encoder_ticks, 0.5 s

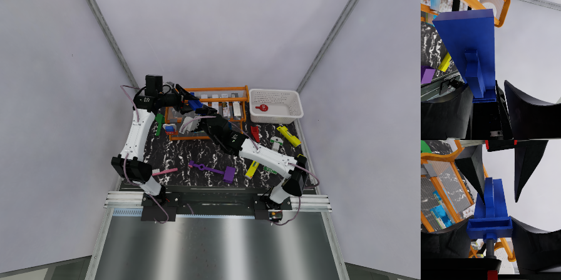R joints 60 93 87 -3 24 -55, 333 75 375, 81 57 -14, 40 -35 85, 58. L joints -9 94 107 -50 45 -69, 368 108 392, 46 -78 -43, 32 -30 90, 51. Camera -152 17 975, 49 2 -87, 3 -100 -1
2726,3107,3042,2014,2323,1417,58,1951,3122,3267,1478,2560,1265,51

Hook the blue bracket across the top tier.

2722,3101,3054,2042,2326,1403,17,1985,3147,3272,1344,2554,1314,64
